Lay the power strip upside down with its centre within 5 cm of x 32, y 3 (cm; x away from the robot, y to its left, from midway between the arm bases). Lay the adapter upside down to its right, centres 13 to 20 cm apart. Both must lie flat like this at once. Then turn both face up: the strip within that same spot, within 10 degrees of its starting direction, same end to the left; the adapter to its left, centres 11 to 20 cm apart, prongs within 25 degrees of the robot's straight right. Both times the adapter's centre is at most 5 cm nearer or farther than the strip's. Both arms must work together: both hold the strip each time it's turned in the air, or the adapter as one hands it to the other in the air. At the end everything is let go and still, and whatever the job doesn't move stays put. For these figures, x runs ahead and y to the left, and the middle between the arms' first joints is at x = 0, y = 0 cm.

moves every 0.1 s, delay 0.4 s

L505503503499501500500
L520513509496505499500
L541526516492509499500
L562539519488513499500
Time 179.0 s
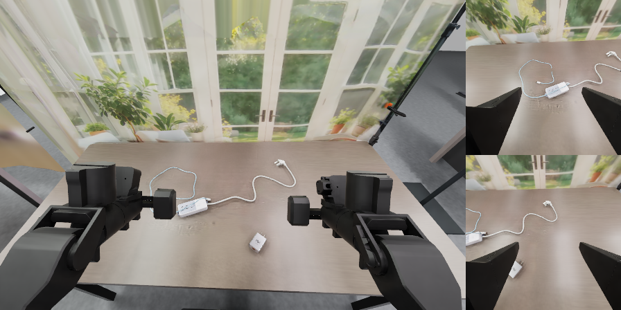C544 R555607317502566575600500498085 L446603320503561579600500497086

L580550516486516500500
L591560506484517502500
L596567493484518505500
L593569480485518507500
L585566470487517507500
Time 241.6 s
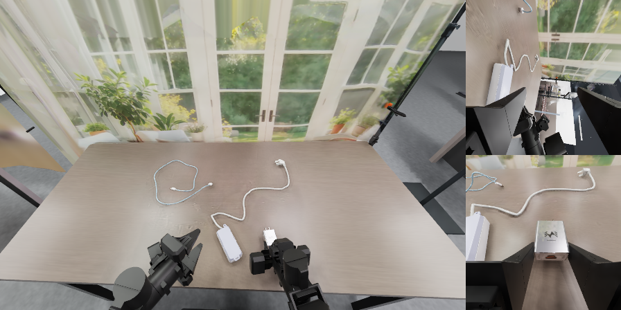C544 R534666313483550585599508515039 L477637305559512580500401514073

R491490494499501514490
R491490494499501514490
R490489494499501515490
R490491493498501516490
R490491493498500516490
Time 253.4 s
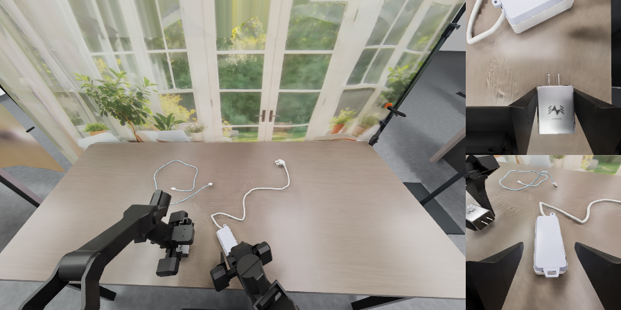C544 R501663307463552577590500544072 L462669307540592501500501400039

L500505500
L500504500
L501502500501501500526
L501500500501501500526
L501500500500501500520
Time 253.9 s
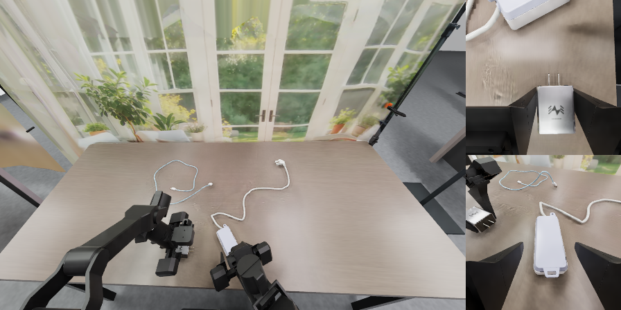C544 R501663307463552577590500544072 L462671307540592500498501400039

hold
hold
hold
hold
hold
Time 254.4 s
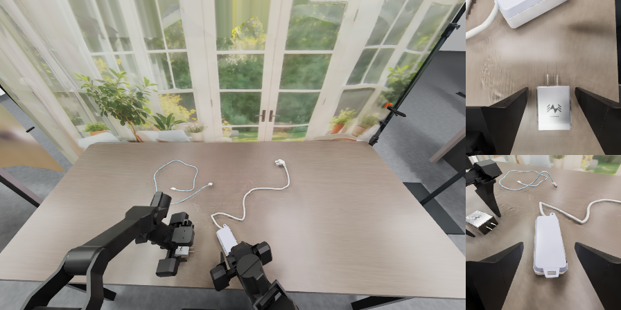C544 R501663307463552577590500544072 L462672307540592500498501400065

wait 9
R499504502 L498496500
R499508504 L496492499
R498512505500499499500 L495488499
R497512506 L494487500
R496512507500498500500 L494486500
R497510506 L493488500501496500500
R498509505 L492489500501492500500
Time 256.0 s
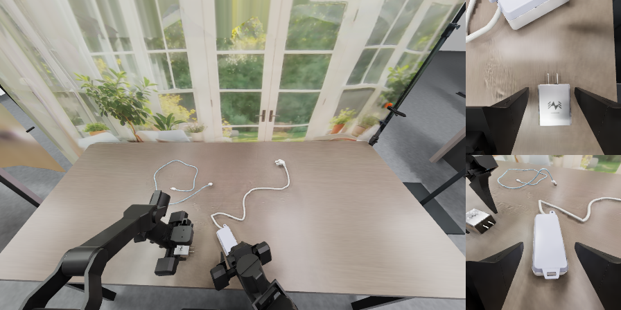C544 R501666308463552577590500543072 L461669307540592500497501400065

R499506502 L492492499500487499500
R500503502 L491494498500482499500
R500501501500499500461 L492495498501480499500
R499500500500499500461 L495495498501479498500
R499499501500500500475 L495495498501479497500
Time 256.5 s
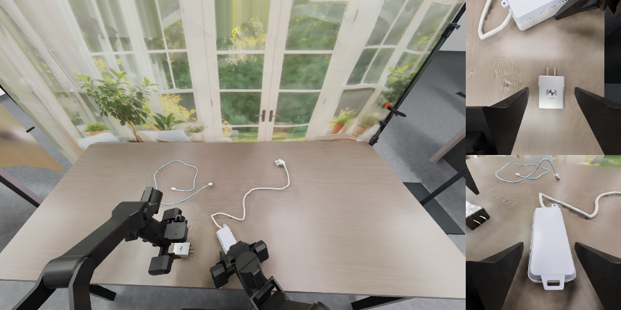C544 R499671310461552576589500545072 L458664307540592503504502400065

R499500500500500500487 L496496498501479496500
R500498501501500500487 L498495498501480496500
R500497500500500500487 L499494498501480495500
R500492499499501502490 L501494498502480494500
R500487498499501504490 L502495497502480493500
